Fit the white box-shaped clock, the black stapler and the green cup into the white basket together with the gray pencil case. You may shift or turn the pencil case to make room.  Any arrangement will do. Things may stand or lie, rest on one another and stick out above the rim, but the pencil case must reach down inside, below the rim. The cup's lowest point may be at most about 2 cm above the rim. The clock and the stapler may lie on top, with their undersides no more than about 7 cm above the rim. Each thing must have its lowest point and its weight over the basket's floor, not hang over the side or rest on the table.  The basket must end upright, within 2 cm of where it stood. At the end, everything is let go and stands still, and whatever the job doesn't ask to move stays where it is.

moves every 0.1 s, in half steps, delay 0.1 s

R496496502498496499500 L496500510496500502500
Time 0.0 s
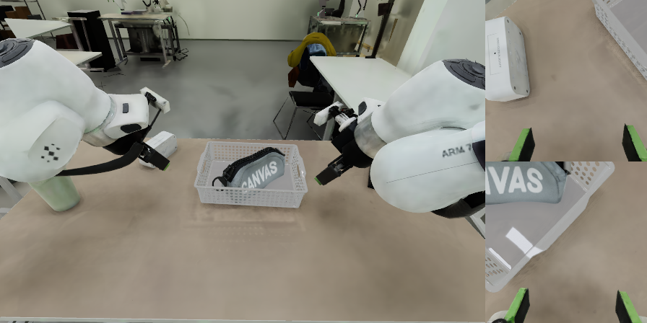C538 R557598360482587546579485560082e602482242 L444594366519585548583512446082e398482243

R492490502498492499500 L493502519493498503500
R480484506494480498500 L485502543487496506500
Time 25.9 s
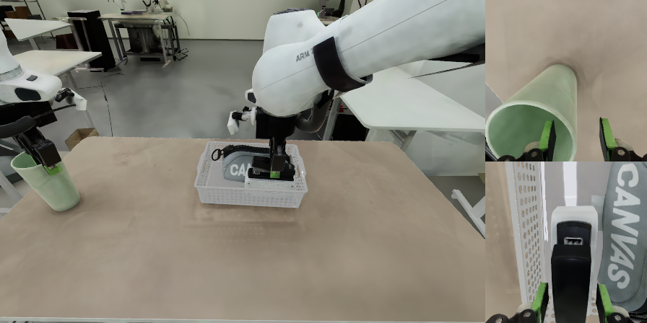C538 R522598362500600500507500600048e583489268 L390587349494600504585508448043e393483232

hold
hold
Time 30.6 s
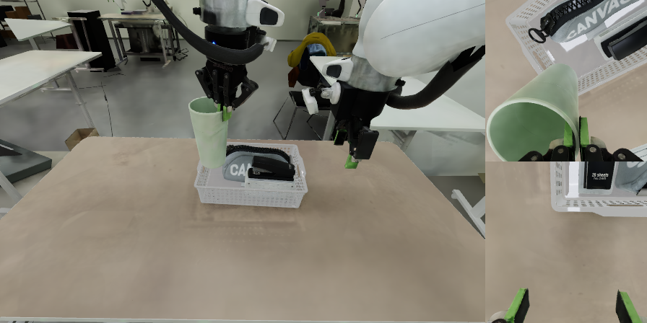C538 R559580353499600500507500600082e605482246 L491558359494600505585508448005e415488267

L513498501
L513498501
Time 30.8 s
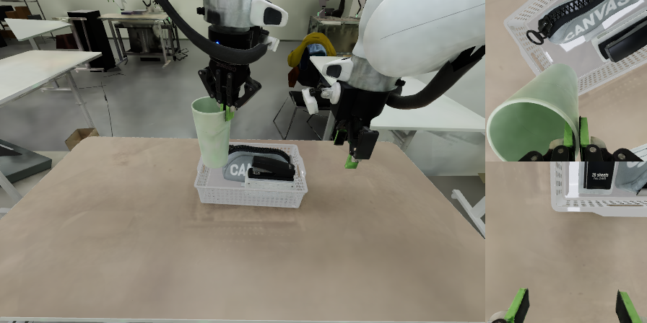C538 R559580353499600500507500600082e605482246 L492558360494600505585508448005e416488268

L513496501
L513498499
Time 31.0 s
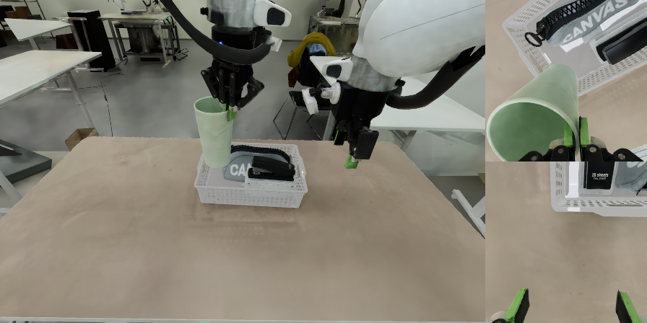C538 R559580353499600500507500600082e605482246 L494558360494600505585508448005e417489269

L507498500
hold
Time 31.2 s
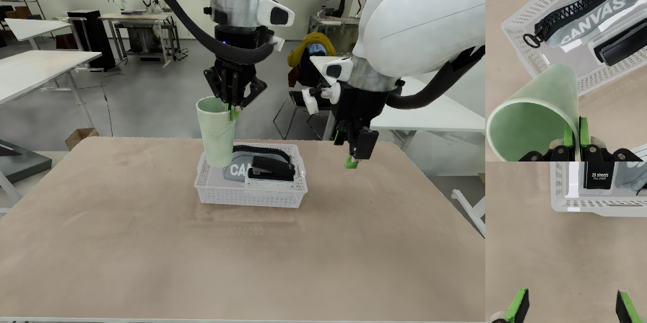C538 R559580353499600500507500600082e605482246 L495558360494600505585508448005e417489269

hold
hold
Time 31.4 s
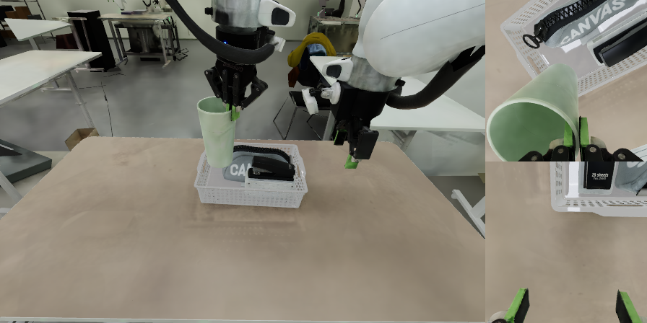C538 R559580353499600500507500600082e605482246 L495558360494600505585508448005e417489269

hold
hold
L503510499
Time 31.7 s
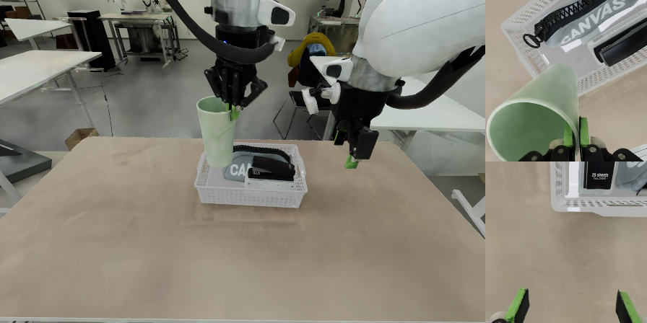C538 R559580353499600500507500600082e605482246 L495558360493600505585508448005e417489269

L506520499
L506542499
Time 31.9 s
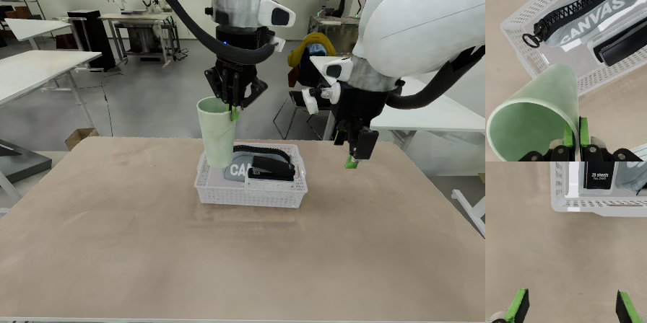C538 R559580353499600500507500600082e605482246 L495559360493600504585508448005e417489270

L506558502
L504564500
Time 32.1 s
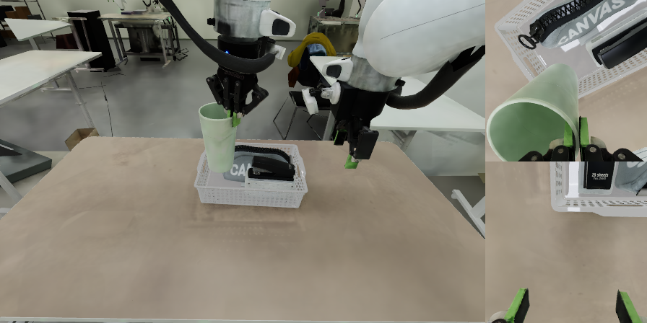C538 R559580353499600500507500600082e605482246 L495564360493600504585508447005e418489270

L502560501
L500548500
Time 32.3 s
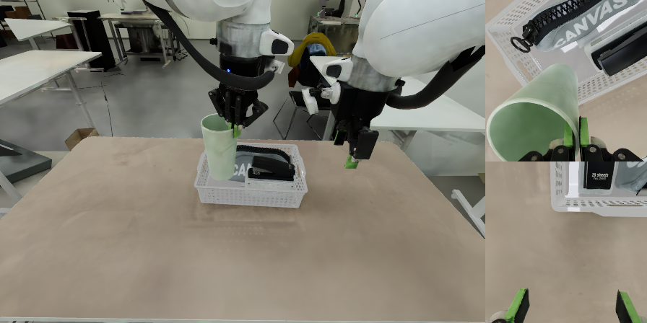C538 R559580353499600500507500600082e605482246 L496570360493600504585508447005e418490271

L499542502
L499534502
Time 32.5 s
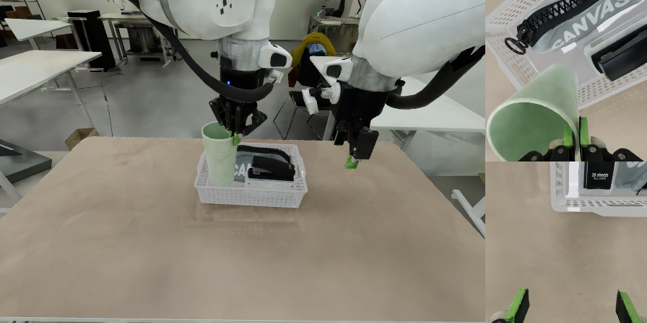C538 R559580353499600500507500600082e605482246 L496575359493600504585508447005e418490271

L499530502
L500524500
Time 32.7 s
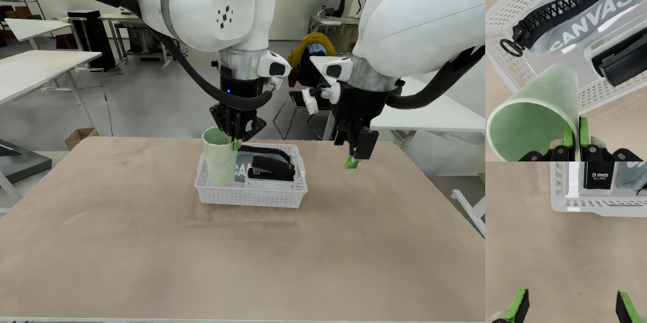C538 R559580353499600500507500600082e605482246 L496579360493600504585508447005e418490272

L499520502
L499518502
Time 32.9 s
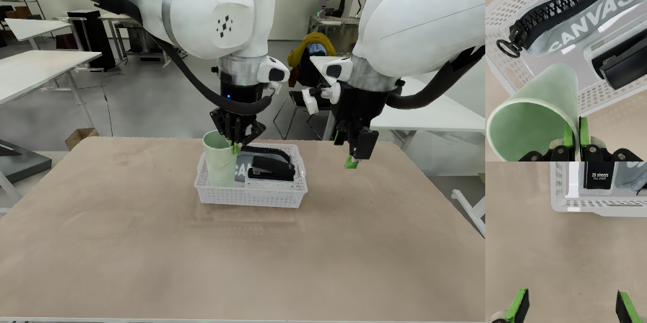C538 R559580353499600500507500600082e605482246 L496581359493600504585508447005e419490272

L499514502
L502514501
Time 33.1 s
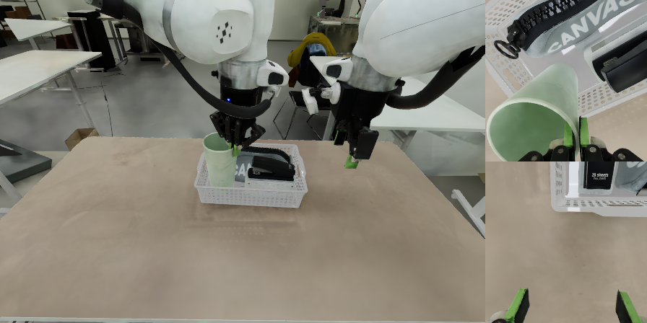C538 R559580353499600500507500600082e605482246 L496583360493600504585508447005e419490272

L502514501
L500514500
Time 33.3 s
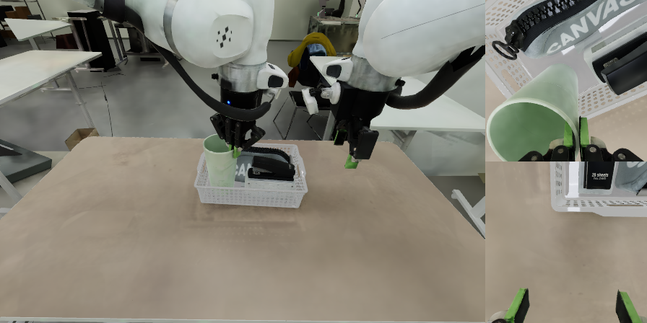C538 R559580353499600500507500600082e605482246 L496584360493600504585508447005e419491273

L500514500
L500508500500500500524
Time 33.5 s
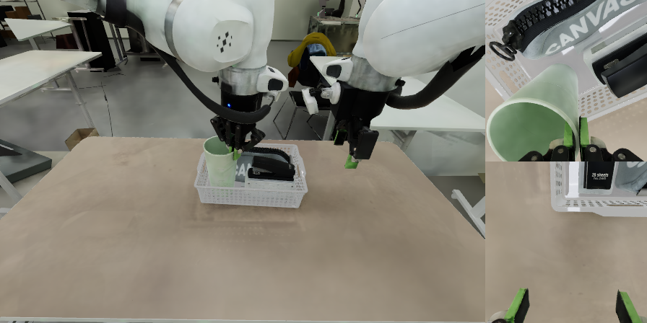C538 R559580353499600500507500600082e605482246 L496585359493600504585508447005e419491273

L499504502500500500524
L499502502500500500523
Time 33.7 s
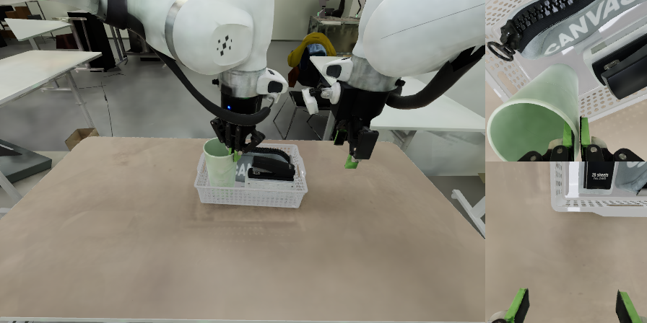C538 R559580353499600500507500600082e605482246 L496586359493600504585508447010e419491273

L500502500500500500514
L500502500500500500506
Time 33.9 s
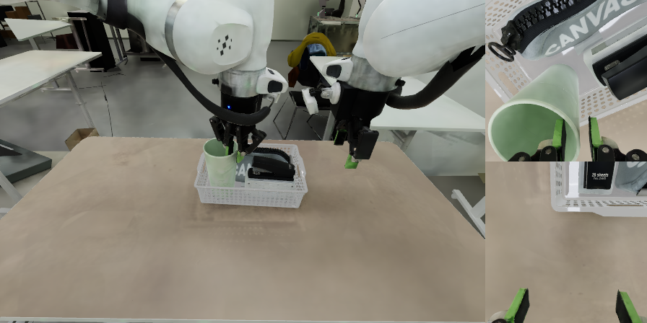C538 R559580353499600500507500600082e605482246 L496586360493600504585508447026e419491273

hold
hold
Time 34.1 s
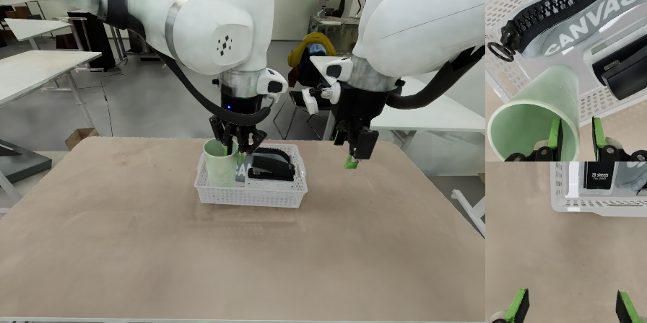C538 R559580353499600500507500600082e605482246 L496586360493600504585508447029e419491273

L500488500
L500474500
L494444494
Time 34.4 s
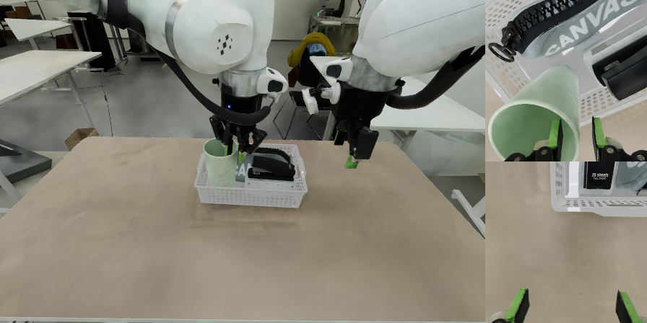C538 R559580353499600500507500600082e605482246 L496585360493600504585508447029e419491273

L491424487
L485412479498500499540
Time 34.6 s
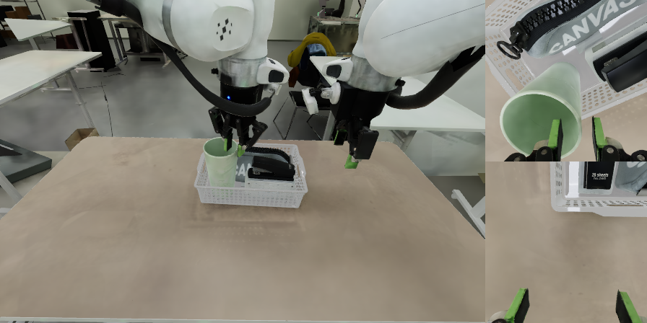C538 R559580353499600500507500600082e605482246 L495579360493600505585508447029e418490271

L482414477498500499540
L478418474498500499540
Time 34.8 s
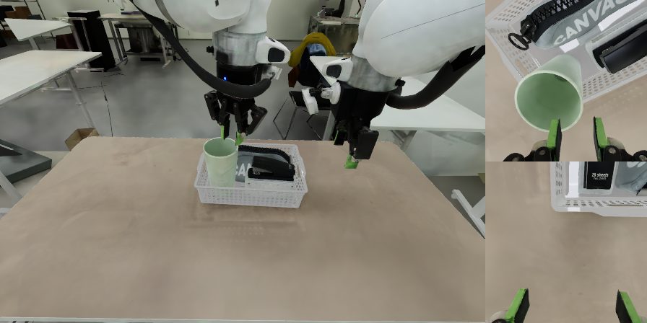C538 R559580353499600500507500600082e605482246 L494570358494600505585508447036e417488268

L480420475500500500540
L489454484499500502534
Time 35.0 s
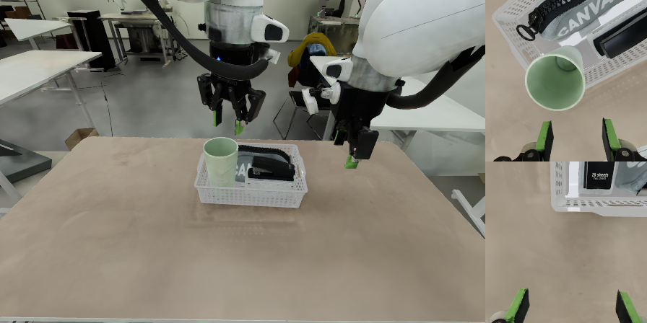C538 R559580353499600500507500600082e605482246 L492561355494600505585508447052e415487265

L497488493497500501526
L503510499498500499517
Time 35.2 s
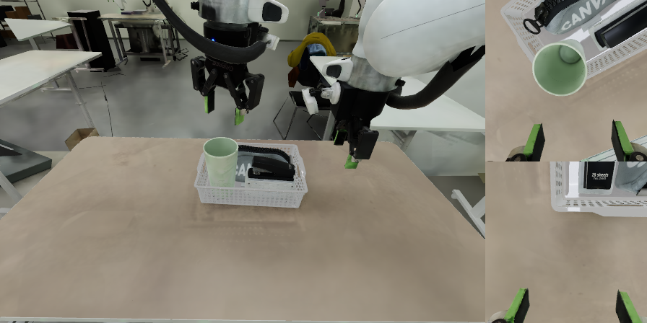C538 R559580353499600500507500600082e605482246 L491557354493600505585508447069e414486263

L503502502499500497509
L499494497
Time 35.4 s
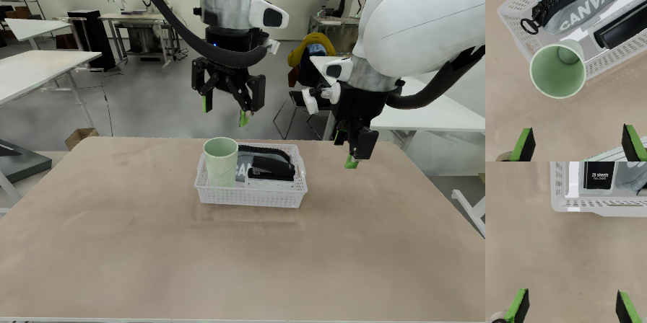C538 R559580353499600500507500600082e605482246 L491558354493600504585508447082e414487264

L499498497
hold
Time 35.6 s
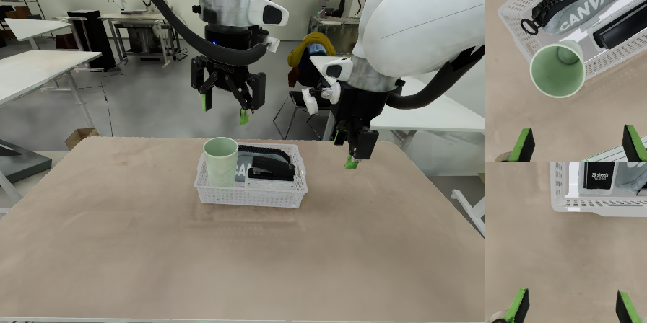C538 R559580353499600500507500600082e605482246 L491557354494600504585508447082e414486263

hold
hold
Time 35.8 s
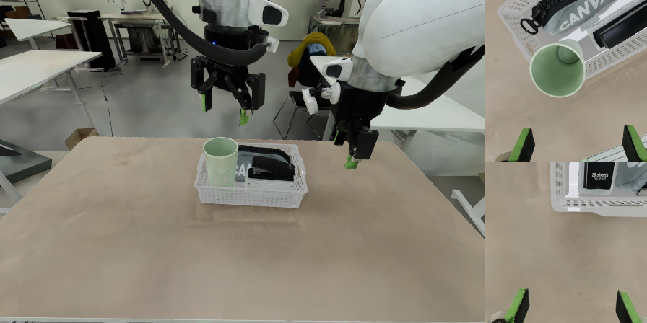C538 R559580353499600500507500600082e605482246 L491557354494600504585507447082e414486263

hold
hold
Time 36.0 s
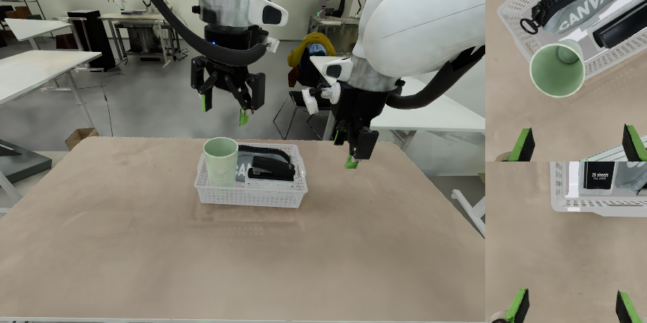C538 R559580353499600500507500600082e605482246 L491557354494600504585507447082e414486263

hold
hold
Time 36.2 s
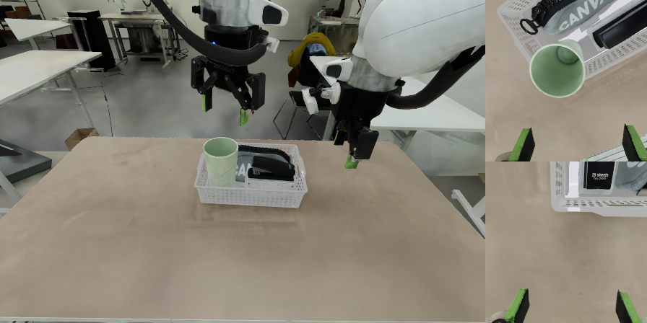C538 R559580353499600500507500600082e605482246 L491557354494600504585507447082e414486263

hold
hold
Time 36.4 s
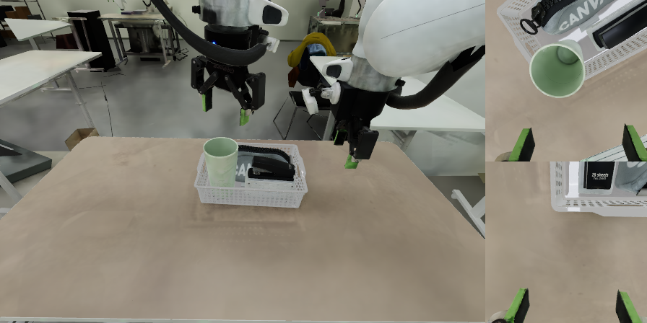C538 R559580353499600500507500600082e605482246 L491557354494600504585507447082e414486263

hold
hold
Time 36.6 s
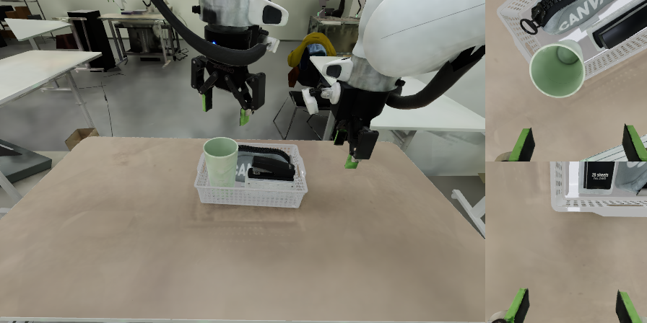C538 R559580353499600500507500600082e605482246 L491557354494600504585507447082e414486263

hold
hold
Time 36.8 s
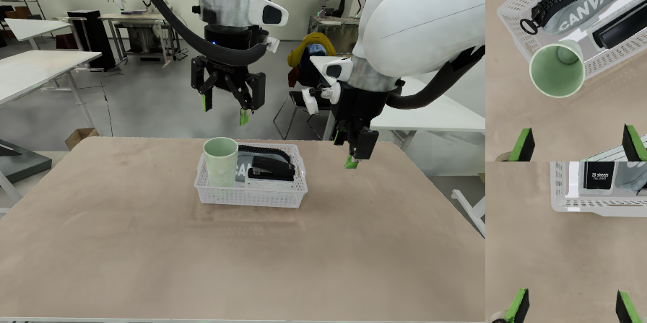C538 R559580353499600500507500600082e605482246 L491557354494600504585507447082e414486263

done
